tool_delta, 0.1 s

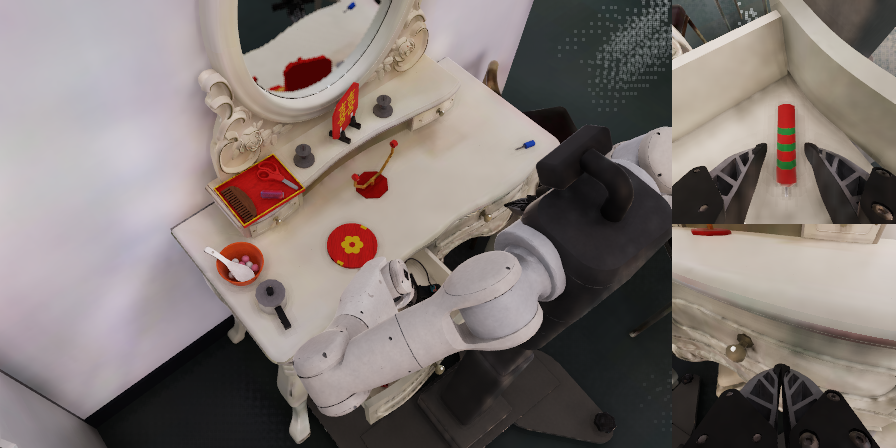R 468 1283 840, -73 54 43, 51 0 86, 0. L 219 1302 541, 50 87 5, 8 1 -100, 39. Camera 1357, 0 85 52, 100 0 0

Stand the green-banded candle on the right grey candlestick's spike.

R500500500500500500500 L500501508500500500501
